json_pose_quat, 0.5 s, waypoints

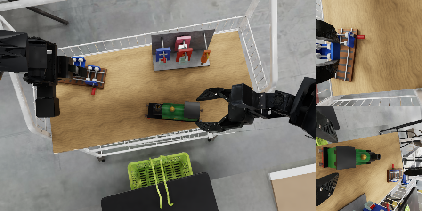R 359 -180 122, 26 72 -64, 94 -33 0, 66. L 556 142 123, 19 -14 -97, 28 96 -9, 38. Camera 205 -27 979, 23 -6 -97, -24 -97 0
{"right": {"position": [0.359, -0.180, 0.122], "rotation": [0.243, -0.739, -0.524, -0.346], "gripper": 0.066}, "left": {"position": [0.556, 0.142, 0.123], "rotation": [0.103, 0.135, 0.984, -0.058], "gripper": 0.038}}

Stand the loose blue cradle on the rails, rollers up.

{"right": {"rotation": [0.244, -0.739, -0.524, -0.346], "gripper": 0.067}, "left": {"position": [0.557, 0.163, 0.106], "rotation": [0.122, 0.178, 0.976, -0.026], "gripper": 0.000}}
